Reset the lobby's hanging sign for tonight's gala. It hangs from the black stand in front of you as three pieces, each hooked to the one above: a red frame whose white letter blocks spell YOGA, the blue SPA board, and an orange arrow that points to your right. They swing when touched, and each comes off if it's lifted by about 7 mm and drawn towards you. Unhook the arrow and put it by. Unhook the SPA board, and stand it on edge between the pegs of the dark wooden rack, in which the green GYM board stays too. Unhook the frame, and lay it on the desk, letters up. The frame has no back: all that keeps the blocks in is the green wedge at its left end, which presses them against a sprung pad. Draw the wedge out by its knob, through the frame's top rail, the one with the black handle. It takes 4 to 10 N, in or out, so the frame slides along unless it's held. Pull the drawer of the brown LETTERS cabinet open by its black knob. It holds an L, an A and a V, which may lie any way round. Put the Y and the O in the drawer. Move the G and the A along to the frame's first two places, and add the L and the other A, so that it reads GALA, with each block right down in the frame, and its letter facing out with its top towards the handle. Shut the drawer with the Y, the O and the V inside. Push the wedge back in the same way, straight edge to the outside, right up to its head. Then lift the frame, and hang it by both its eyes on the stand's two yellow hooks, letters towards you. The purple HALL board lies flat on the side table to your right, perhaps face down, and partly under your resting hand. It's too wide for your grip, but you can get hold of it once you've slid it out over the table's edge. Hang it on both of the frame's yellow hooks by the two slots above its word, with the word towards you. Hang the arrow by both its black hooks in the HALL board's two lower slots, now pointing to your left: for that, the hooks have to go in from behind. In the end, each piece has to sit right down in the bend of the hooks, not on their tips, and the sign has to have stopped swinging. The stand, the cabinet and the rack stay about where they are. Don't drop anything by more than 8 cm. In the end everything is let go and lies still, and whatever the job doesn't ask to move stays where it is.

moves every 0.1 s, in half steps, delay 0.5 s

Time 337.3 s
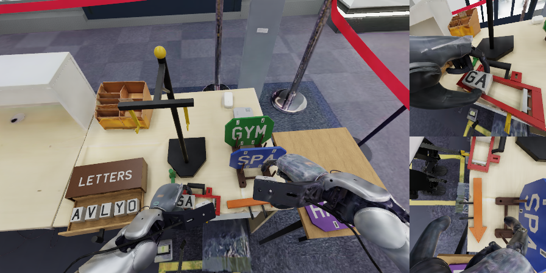C555 R539618294468595498489498599077e605591223 L482653291540591507507505400034e422600218

L494504497497500500520
L496502498500500500516
hold
hold
hold
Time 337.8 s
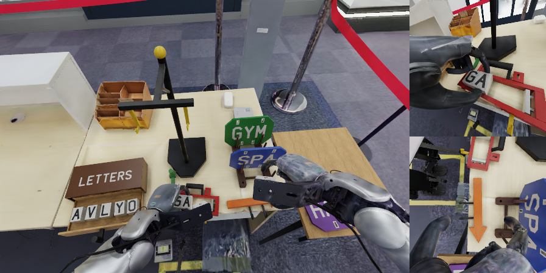C555 R539618294468595498489498599077e605591223 L480653291540591507507504400034e420601218

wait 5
L496490498
L493478498
L492472500
L492472500499500501500
L494484500
L486492499
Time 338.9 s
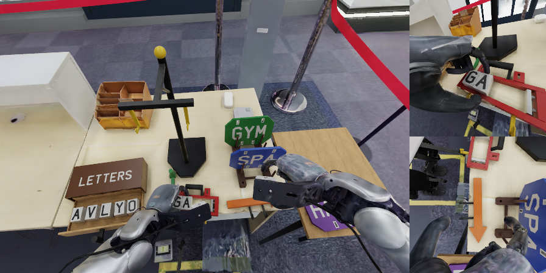C555 R539618294468595498489498599077e605591223 L479653290541591507507504400050e419601217

L476494498498498504500e492506483
L469496496e491506481
L476498489
L472498493497502503500
L469496496
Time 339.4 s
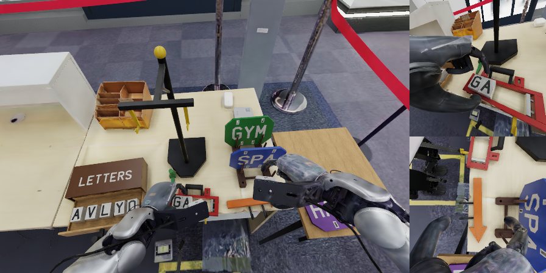C555 R539618294468595498489498599077e605591223 L478647290540591506507504400050e416601216

L472494499
L473498498498498504500e493504484
L472498496e495506483
L478498491
L472498493499502501500
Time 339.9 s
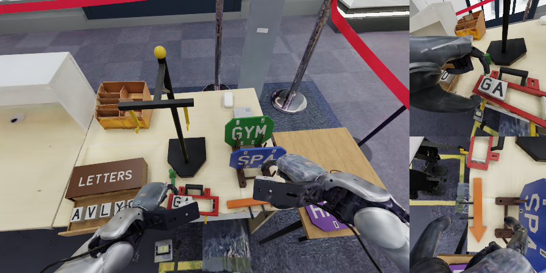C555 R539618294468595498489498599077e605591223 L471646289538593505507502400050e412602213

L470498495498500504500
L470498498
L470498498497500503500
L480498496e499504487
L480498499e502506485
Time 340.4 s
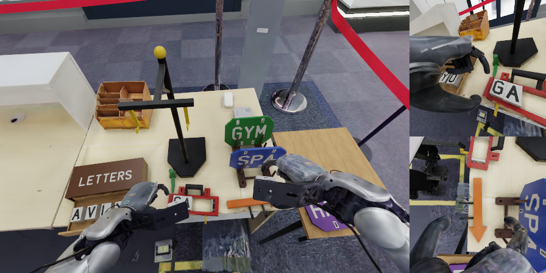C555 R539618294468595498489498599077e605591223 L464645288536593504507502400050e408602210

L485500492
L476500495
L472500496500500503500
L469500496
L470498498
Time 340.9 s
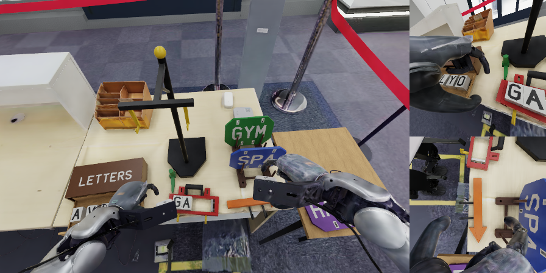C555 R539618294468595498489498599077e605591223 L456644288533594503507501400050e404602209

L469498496497500503500
L482500498
L480500499e499502490
L476500498e495502488
L478502494
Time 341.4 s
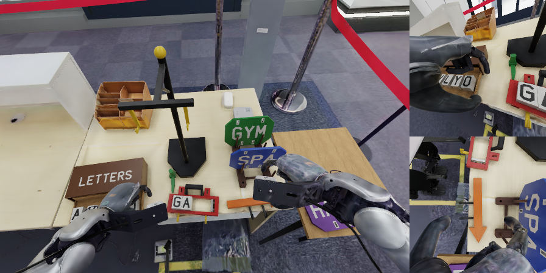C555 R539618294468595498489498599077e605591223 L450644287533594503507501400050e401601206

L472500496
L469500499500498503500
L470500498
L470500498
L482502498
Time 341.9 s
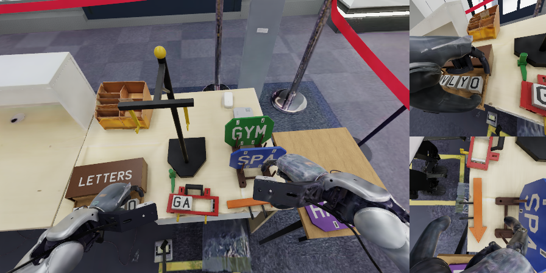C555 R539618294468595498489498599077e605591223 L444643287532595502507500400050e398601204

L480502499
L476502498
L469502499
L469504499
L469502499
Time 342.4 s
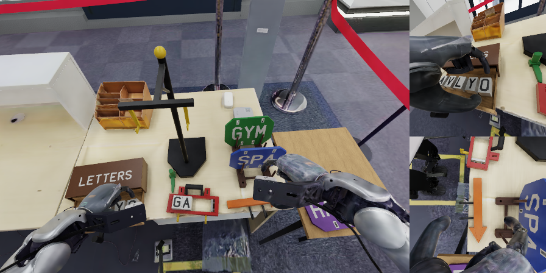C555 R539618294468595498489498599077e605591223 L437643286531595502508500400050e394599203

L469502499499498501500
L472502499
L480502499
L483502499
L480502499
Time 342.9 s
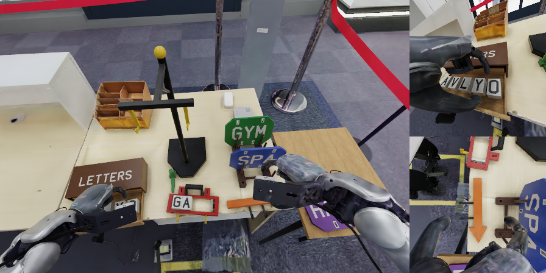C555 R539618294468595498489498599077e605591223 L431644286531595502507500400050e390598202

L480502499
L483502499
L484502501
L484502501
L486502499
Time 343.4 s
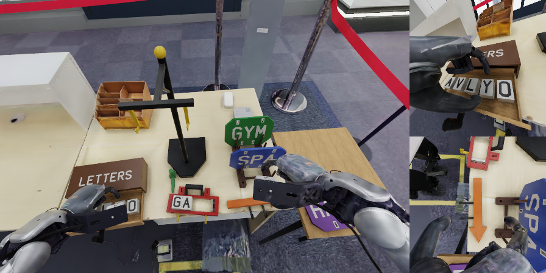C555 R539618294468595498489498599077e605591223 L425644286530595502508500400050e387597201

L489500500
L489502500
L490502501
L490500501
L492500500
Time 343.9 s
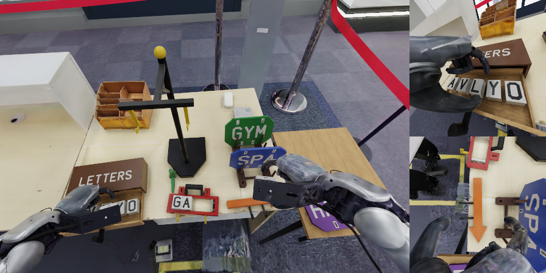C555 R539618294468595498489498599077e605591223 L421644285530595502508500400050e386596201

L489500500
L489502500
L490502501500498500500
L492500500
L492500500
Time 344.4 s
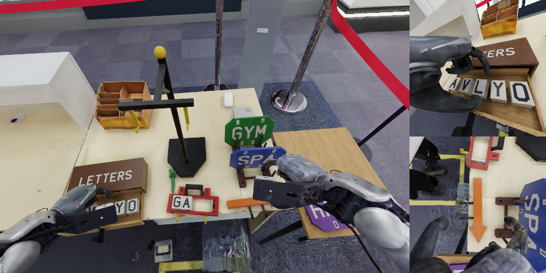C555 R539618294468595498489498599077e605591223 L419644285530595502508500400050e384595200

L492500500
L494500500
hold
hold
hold
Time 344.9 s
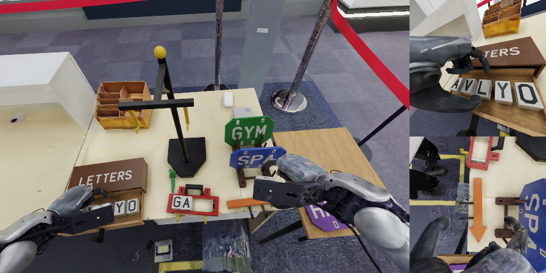C555 R539618294468595498489498599077e605591223 L416645285530595502509500400050e383594200

L500512503
L500522503
L504524502
L506514503
L506508503
L504506504
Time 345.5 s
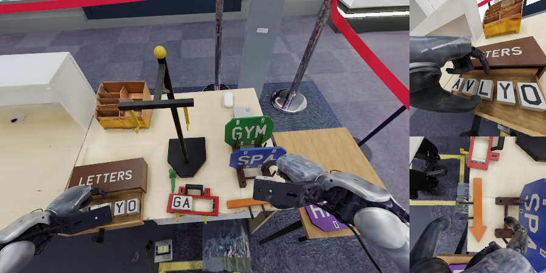C555 R539618294468595498489498599077e605591223 L415645285530595502509500400050e383594200

L504508502500500500496
L503508500
L504504499
L504502499
L504502499499500499460
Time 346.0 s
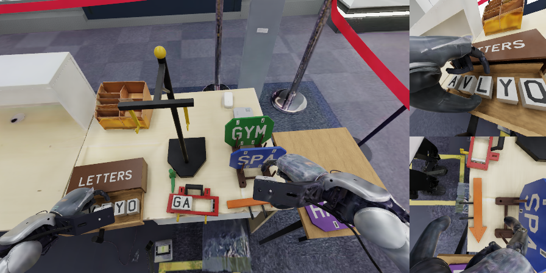C555 R539618294468595498489498599077e605591223 L415649285530595502509500400050e385595201

L504502499499500499460
L504502499500502500467
L504504499499502501469
L504504499499500501469
L504504499497500500469
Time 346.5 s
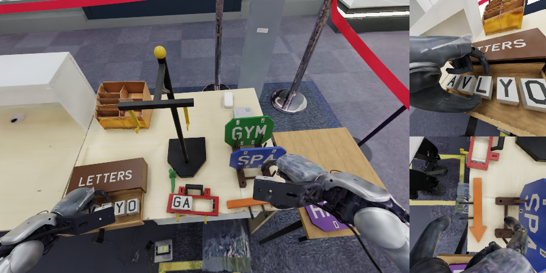C555 R539618294468595498489498599077e605591223 L415650286530595503510500400042e385595201

L504492499
L503480497
L501472499
L500472500
L500472500
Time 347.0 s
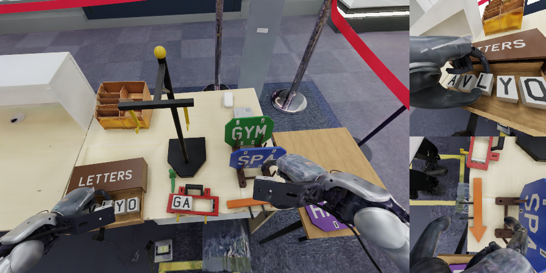C555 R539618294468595498489498599077e605591223 L415650286530595503509500400033e385595201

L500472500
L500486500
hold
hold
hold
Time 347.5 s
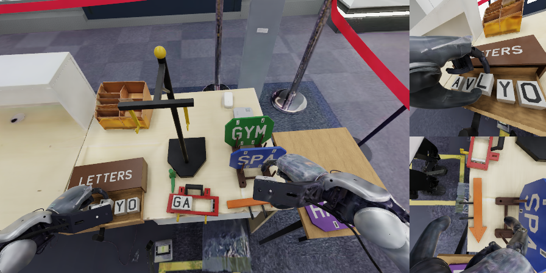C555 R539618294468595498489498599077e605591223 L416645286531595502509499400033e383594200

L511496500
L523490501499502499490
L531486501
L531484504499504499490
L532486503
L531484507499502499490
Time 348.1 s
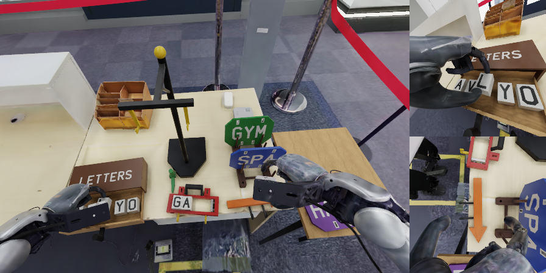C555 R539618294468595498489498599077e605591223 L415642286530595502510499400033e383594200

L532484505
L532484505499502499490
L534488504
L532490505501504499490
L534490504
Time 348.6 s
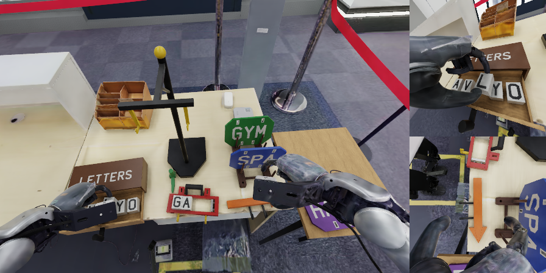C555 R539618294468595498489498599077e605591223 L422640285530595499508496400033e384595201

L532490505499502499490
L535490505
L535490505
L537492504500504497490
L534492504
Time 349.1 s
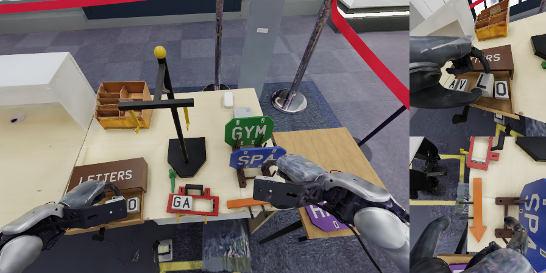C555 R539618294468595498489498599077e605591223 L429638286531595497506495400033e387596204

L531492507
L532494505500502500490
L534496504
L534496504
L534496504
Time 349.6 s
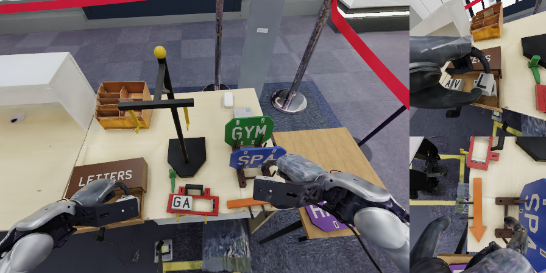C555 R539618294468595498489498599077e605591223 L436636286531595495504493400033e391598206

L534496504500502500490
L534496504e537510507
L532496505e538512506
L540500501497502497490
L535502500
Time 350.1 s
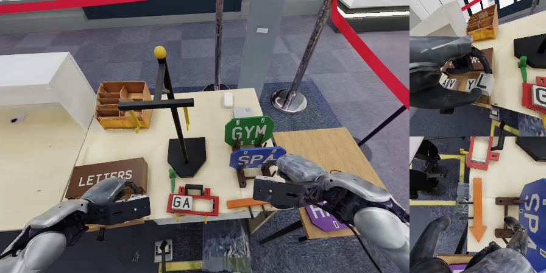C555 R539618294468595498489498599077e605591223 L443636287531595494503493400033e396599208

L534498504
L534498504501502499490
L535498505
L532498505e538508503
L532498505500502500490e542508502
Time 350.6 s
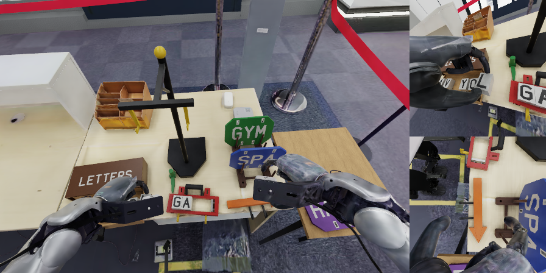C555 R539618294468595498489498599077e605591223 L451636287530595493502491400033e403601209

L540500499
L537500501
L534500504
L534500504
L534498504501502499490
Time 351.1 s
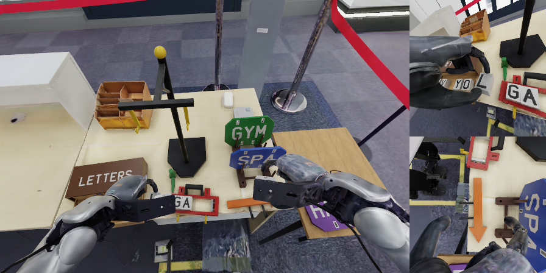C555 R539618294468595498489498599077e605591223 L458637288530595493501492400032e409602211

L534498504e535502503
L532498505e538502503
L540502499499502499490
L535502500
L532498505
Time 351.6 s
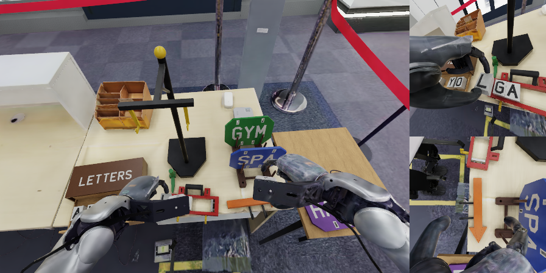C555 R539618294468595498489498599077e605591223 L466638288530595491500491400032e416603212

L534498507
L534498504501502499490
L531498504
L528498504
L527498505500502500490
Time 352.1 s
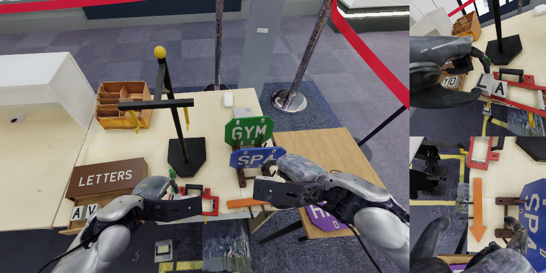C555 R539618294468595498489498599077e605591223 L473639288529595491499491400032e422603213

L524498505
L521496505
L520496504
L520498504
L517498503
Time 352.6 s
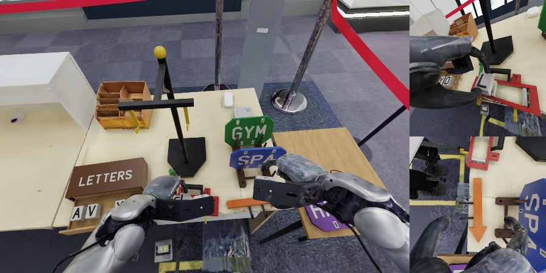C555 R539618294468595498489498599077e605591223 L480640289530595491498491400032e427602214

L513496502
L510498505
L510502505
L510502502
L510502502
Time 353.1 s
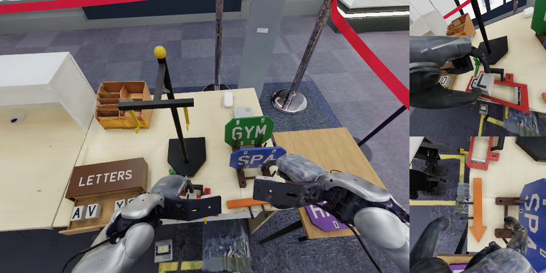C555 R539618294468595498489498599077e605591223 L484641289529595490498490400032e430601216

L510504502
L511502503501502501490
L511502503
L510502505
L510502502
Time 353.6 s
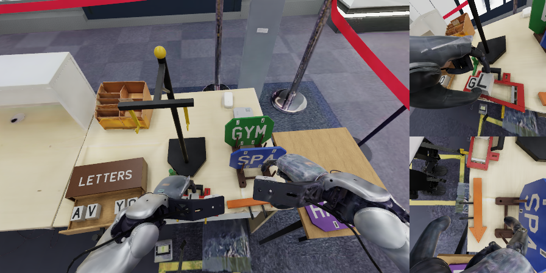C555 R539618294468595498489498599077e605591223 L486642289529595490498490400032e431601216

L510502502
L511502503
L508500503
L506496503
L503496503e493498507
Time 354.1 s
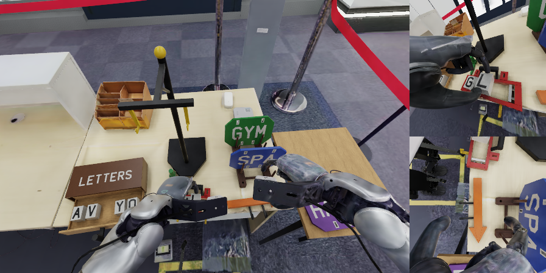C555 R539618294468595498489498599077e605591223 L487644290528595490498490400032e432600217

L503496503e493498507
L496498504
hold
hold
hold
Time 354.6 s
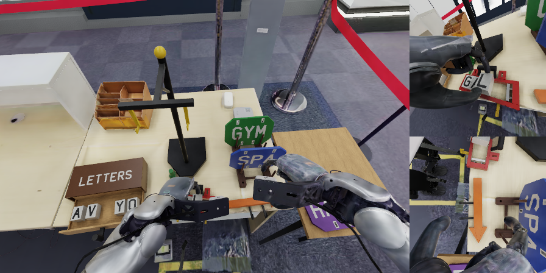C555 R539618294468595498489498599077e605591223 L489644289529595490497490400032e433600218

L499508501
L497518503503498500490
L497522503
L499518499
L501514499
L503512500
L501506504
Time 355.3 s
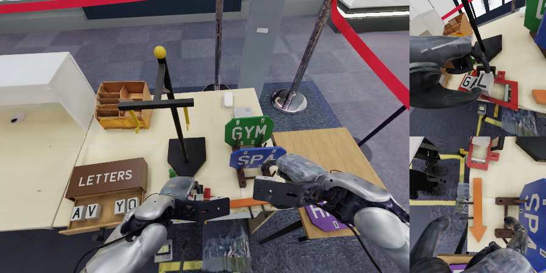C555 R539618294468595498489498599077e605591223 L489645290529595491498492400032e432600218

L503500509
L503502506507500499490
L504506502510498499490
L500512494507500499490e487502498
L499512493507500499490e486502499
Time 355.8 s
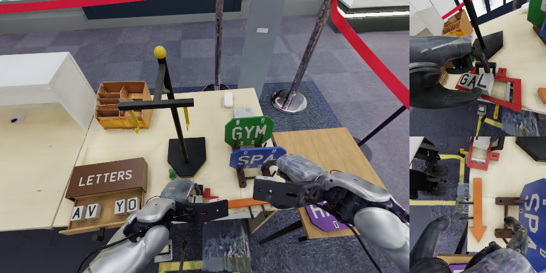C555 R539618294468595498489498599077e605591223 L488649290529595492498492400032e433599218

L492512500510498502490
L496510498507500502490
L499512493506502500490
L497512494508500500490
L497512494
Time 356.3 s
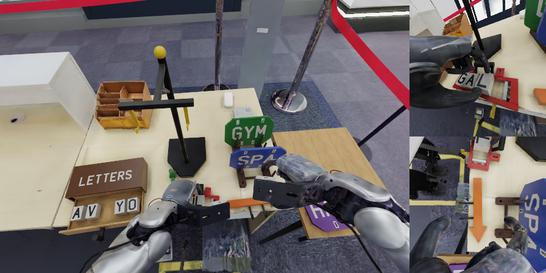C555 R539618294468595498489498599077e605591223 L489650290530595498498498400032e432600218

L495508494
L492504497
L489504497
L489502497
L492502497e484500504
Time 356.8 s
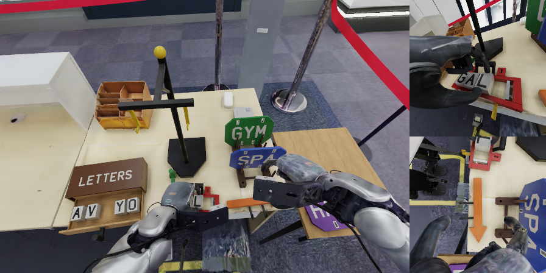C555 R539618294468595498489498599077e605591223 L489652290530595505499506400031e431600217

L496502498e487498507
L494502503
L494502503501500501523
L496502501501500501523
L497502500500500500518
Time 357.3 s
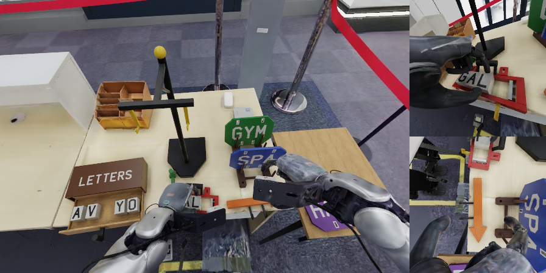C555 R539618294468595498489498599077e605591223 L487653290530595505499506400031e429601216

hold
hold
hold
hold
hold
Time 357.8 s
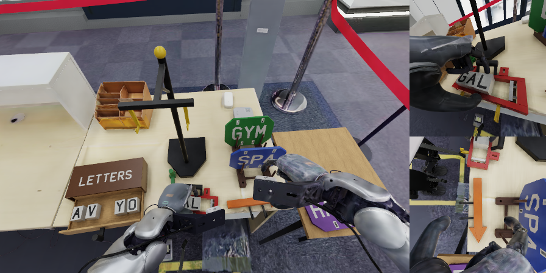C555 R539618294468595498489498599077e605591223 L486653290529595506498506400049e428601217

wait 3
L494488500
L492478500
L490472501
L490472498
L493480498
L485492498
L476496498
L469498499
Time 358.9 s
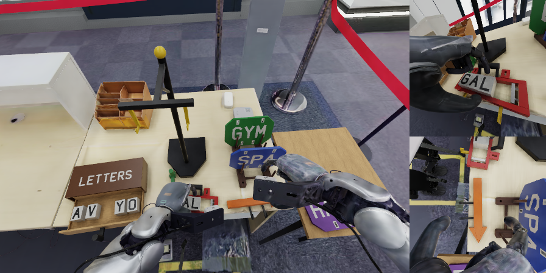C555 R539618294468595498489498599077e605591223 L485650290530595505498506400050e426601217

L470496498500498500500
L469496496e486506483
L470498495
L473500492
L477498496
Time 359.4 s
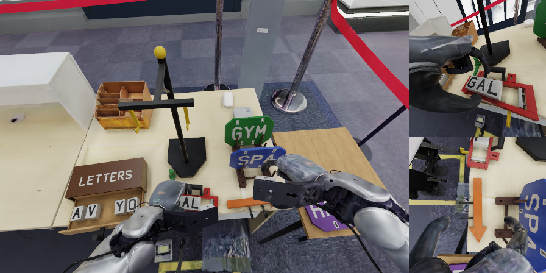C555 R539618294468595498489498599077e605591223 L481646289530595505499506400050e422602215

L476498498
L473496498499498501500
L470498498e489504485
L472498496e489504483
L475498493
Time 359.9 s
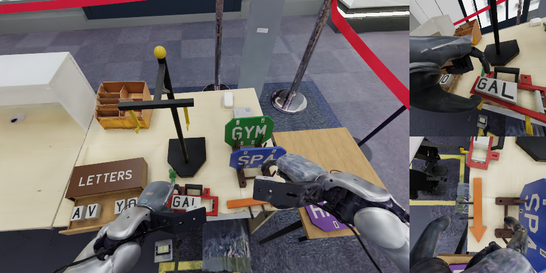C555 R539618294468595498489498599077e605591223 L474646289530595506500506400050e417603212

L470498495
L469498496
L475498496
L475498496500498500500
L473498498
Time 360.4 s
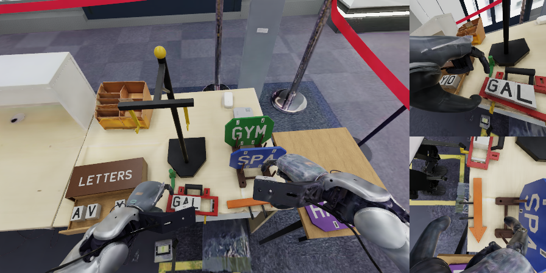C555 R539618294468595498489498599077e605591223 L467645288530595505501505400050e413603209

L472498496
L470498498
L469498496497500500500
L469498496
L470498498
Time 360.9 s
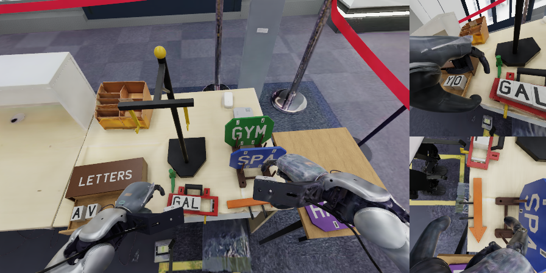C555 R539618294468595498489498599077e605591223 L460644288530595506501505400050e409603207

L475498496
L475498496
L475498496
L470500498500498500500
L470500498
